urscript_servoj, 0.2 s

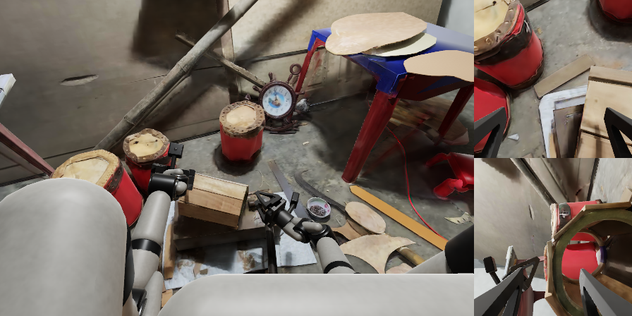R joints 8 -9 15 -61 42 42 -48, 528 -14 257, 73 68 -3, -4 1 -100, 50. L joints 5 14 -1 -97 -1 41 0, 589 273 312, 73 12 -67, -3 -98 -21, 89. Torso joints 200. Base. Camera 64 61 936, 70 0 -72, 0 -100 0
servoj([0.1457, -0.1595, 0.2594, -1.0654, 0.7270, 0.7286, -0.8445]) # right
rq_move(112) # right
servoj([0.0945, 0.2424, -0.0092, -1.6956, -0.0101, 0.7186, -0.0051]) # left
rq_move(3) # left
set_torso([0.200])
set_base([0.000, 0.000, 0.0000])

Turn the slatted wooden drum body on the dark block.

servoj([0.1457, -0.1614, 0.2616, -1.0675, 0.7270, 0.7286, -0.8455]) # right
